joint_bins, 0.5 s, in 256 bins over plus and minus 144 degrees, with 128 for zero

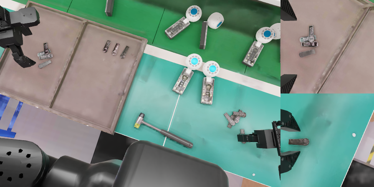R joints -82 -85 98 -122 45 -67 55, 247 -328 39, 1 0 -100, -38 93 0, 45. L joints -72 104 -80 -116 12 43 -73, 302 532 107, 0 0 -100, -87 -50 0, 108. Camera 143 52 862, 16 6 -98, 31 -95 -1

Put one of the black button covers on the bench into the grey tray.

129 129 129 129 130 130 127 72 128 128 128 128 128 128 128 255
